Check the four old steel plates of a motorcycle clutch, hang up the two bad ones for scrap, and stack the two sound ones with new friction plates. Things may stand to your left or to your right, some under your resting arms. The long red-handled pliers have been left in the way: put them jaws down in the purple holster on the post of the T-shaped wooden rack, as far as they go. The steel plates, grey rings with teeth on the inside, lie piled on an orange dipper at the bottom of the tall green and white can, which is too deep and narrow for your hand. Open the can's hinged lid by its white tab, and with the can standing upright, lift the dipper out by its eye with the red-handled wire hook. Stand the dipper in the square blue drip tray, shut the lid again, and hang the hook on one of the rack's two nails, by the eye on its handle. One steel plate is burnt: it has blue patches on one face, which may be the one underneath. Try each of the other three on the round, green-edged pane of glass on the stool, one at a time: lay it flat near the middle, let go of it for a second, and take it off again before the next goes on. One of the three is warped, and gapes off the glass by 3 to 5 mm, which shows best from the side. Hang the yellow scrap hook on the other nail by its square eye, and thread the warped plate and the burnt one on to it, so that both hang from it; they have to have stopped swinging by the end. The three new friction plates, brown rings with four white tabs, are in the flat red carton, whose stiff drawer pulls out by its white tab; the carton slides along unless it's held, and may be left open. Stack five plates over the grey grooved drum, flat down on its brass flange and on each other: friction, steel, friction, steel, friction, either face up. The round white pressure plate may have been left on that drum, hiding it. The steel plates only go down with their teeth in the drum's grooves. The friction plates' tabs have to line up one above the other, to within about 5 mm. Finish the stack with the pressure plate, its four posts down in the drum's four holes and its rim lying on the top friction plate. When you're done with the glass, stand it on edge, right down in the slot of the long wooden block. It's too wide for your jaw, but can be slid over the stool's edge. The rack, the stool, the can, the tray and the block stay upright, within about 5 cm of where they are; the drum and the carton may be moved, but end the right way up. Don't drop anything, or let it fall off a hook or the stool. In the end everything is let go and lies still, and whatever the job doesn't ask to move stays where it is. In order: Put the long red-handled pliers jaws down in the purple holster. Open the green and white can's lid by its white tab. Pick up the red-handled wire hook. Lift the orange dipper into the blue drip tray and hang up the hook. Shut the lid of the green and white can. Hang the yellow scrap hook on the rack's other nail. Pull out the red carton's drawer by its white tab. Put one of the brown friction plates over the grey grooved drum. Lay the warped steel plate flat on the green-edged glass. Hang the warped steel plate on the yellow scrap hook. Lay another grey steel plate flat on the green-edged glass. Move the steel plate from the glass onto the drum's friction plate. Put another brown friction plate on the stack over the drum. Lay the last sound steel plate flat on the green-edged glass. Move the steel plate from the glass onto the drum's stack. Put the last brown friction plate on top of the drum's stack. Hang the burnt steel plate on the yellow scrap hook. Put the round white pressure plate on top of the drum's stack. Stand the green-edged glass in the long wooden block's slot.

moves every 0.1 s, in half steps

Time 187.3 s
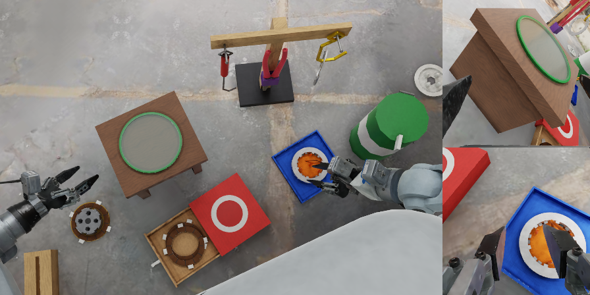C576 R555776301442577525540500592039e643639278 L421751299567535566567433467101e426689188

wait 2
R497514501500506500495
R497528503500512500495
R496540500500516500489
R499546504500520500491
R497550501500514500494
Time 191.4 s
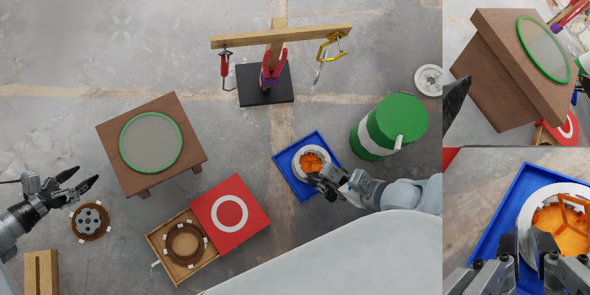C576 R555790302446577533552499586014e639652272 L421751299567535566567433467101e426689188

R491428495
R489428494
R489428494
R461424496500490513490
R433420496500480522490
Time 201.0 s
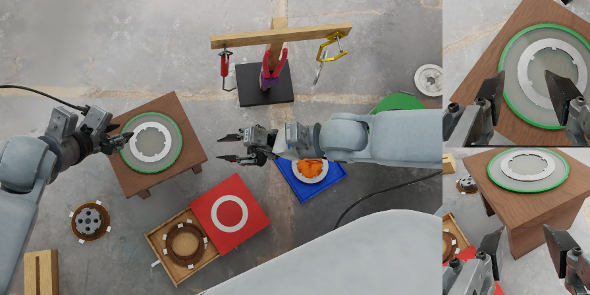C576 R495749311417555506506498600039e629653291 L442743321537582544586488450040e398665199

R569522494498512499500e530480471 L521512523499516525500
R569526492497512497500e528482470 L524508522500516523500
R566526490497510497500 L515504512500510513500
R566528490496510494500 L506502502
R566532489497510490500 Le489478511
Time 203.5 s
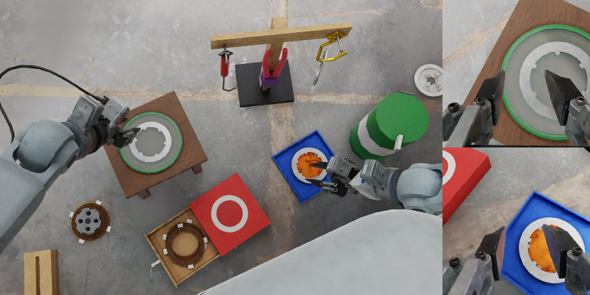C576 R555775302441576526539500592039e643638279 L445745324529587540582500442040e388643218

R508504495 Le496480511
R504502495
R501502496
R501502496
R501502496
R501502496
R501502496
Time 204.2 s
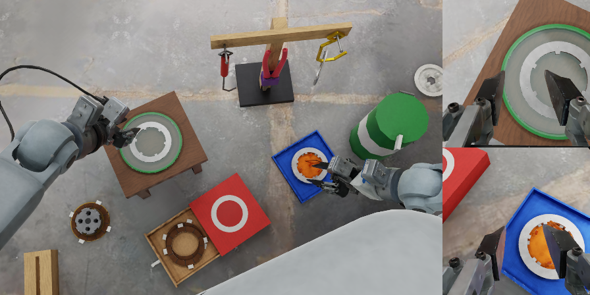C576 R555776301441577525540500592039e643638279 L445745324529587540581500442040e388640220

R501502496
hold
hold
hold
hold
L501520498500500500487
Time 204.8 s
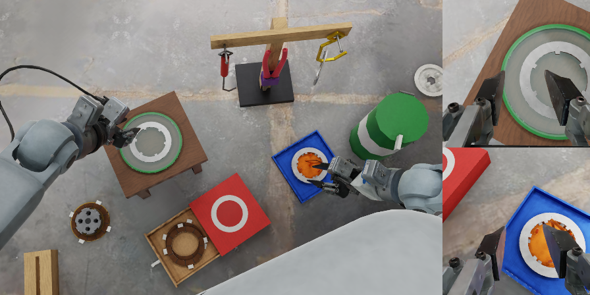C576 R556776301441577525540500592039e643638279 L445745325529587541581500442038e388641220

L500534496500498500487
L500542489498498499490
L499528491
L500522496e501492513
L501520496e500490517
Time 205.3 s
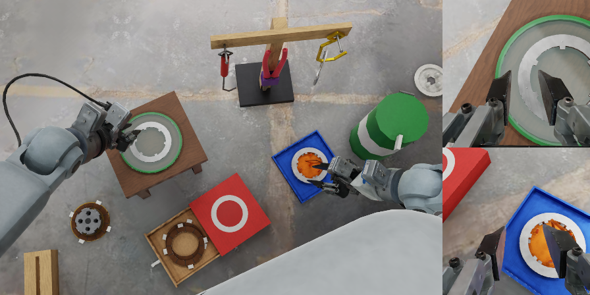C576 R556776301441577525540500592039e643638279 L445751324529586541582499443027e389642221

L497518497
L496516499
L498516499
L501518496
L500518494
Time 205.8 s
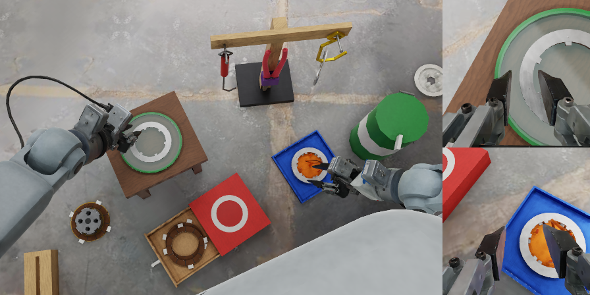C576 R556776301441577525540500592039e643638279 L445755324529587541582500443027e389642223

L500512496e501494509
L500506496e499492508
hold
hold
hold
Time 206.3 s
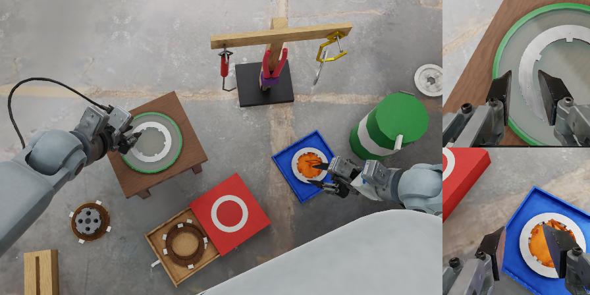C576 R556776301441577525540500592039e643638279 L445756324529587541582500443027e389642224

L501502498500500500473
L501502498500500500473
L501500498500500500484
L501500498500500500487
L501500498500500500487
L501502498500500500487
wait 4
L500478496498502499490
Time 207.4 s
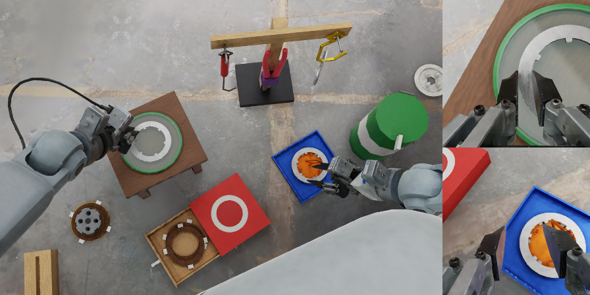C576 R556776301441577525540500592039e643638279 L445756323529587540582500443013e389641224

L498454493496502499490
L490446488489508494490
L487452478481512489490
L464464470480512490490
L453470467484514492490
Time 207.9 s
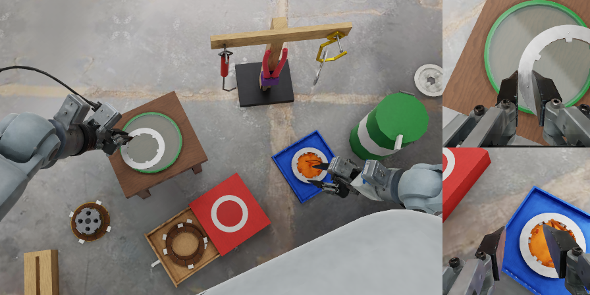C576 R556776301441577525540500592039e643638279 L443746316539589525575485436013e387633222

L442480461496514492490e486460480
L435482463507512494490e485466460
L449494466503506497490
L455494472508508495490
L451492466514512492490
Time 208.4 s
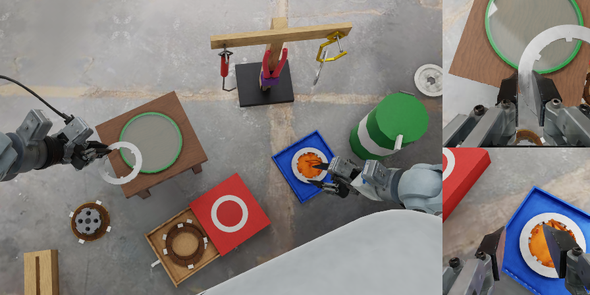C576 R556776301441577525540500592039e643638279 L433742308547585524567483428014e384628216

L439500464510506497490
L448512463509510499490
L453520461511514498490
L455522466507508498490
L461536468506510502490
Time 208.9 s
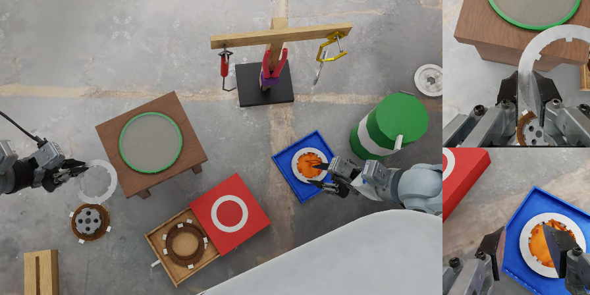C576 R556776301441577525540500592039e643638279 L419746299552581528558490419014e383628207

L464546471507514505490
L465548468503512503490e504524495
L472552472502510505490e506530502
L475558480504512506490
L478566474504514508490
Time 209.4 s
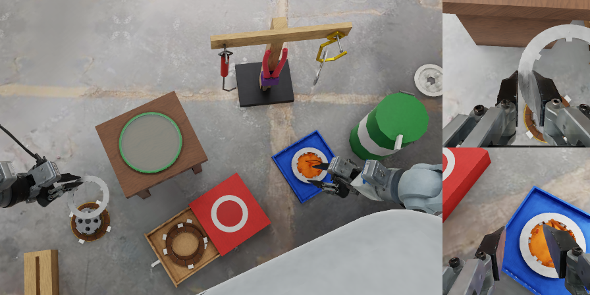C576 R556776301441577525540500592039e643638279 L413759292551582525548497412014e385633209

L478544483502506505490
L482544480500506504490
L479556481504512508490
L479566475501512509490
L482548480500508506490
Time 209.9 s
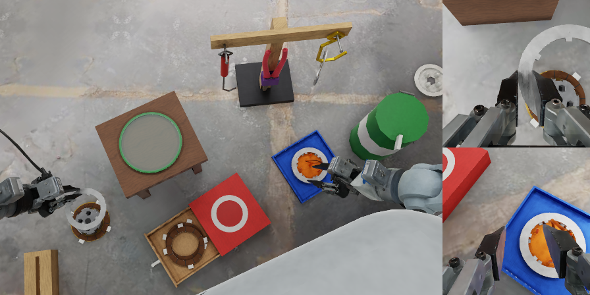C576 R556776301441577525540500592039e643638279 L409771287549584523541501409013e386639213

L484538485500506504490
L485536488502506505490
L486536486500506504490e509526504
L487528489500506504490e508522501
L491520496
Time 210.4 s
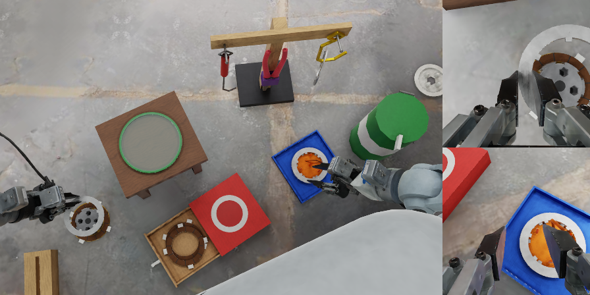C576 R556776301441577525540500592039e643638279 L406780283547586520535503406013e388644215

L493516497501502503490
L493514495
L493514495501504503490
L493516495
L495514496
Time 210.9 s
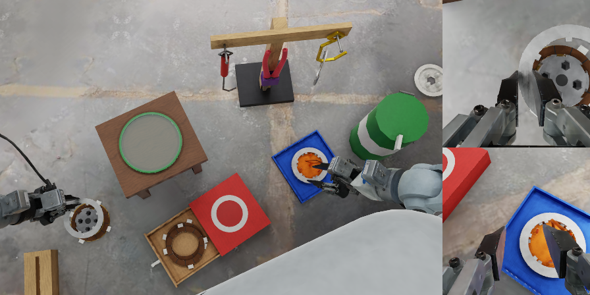C576 R556776301441577525540500592039e643638279 L405783282547586520532505405013e389646216

L495510496
L496506499
hold
hold
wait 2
L502514501500504500490
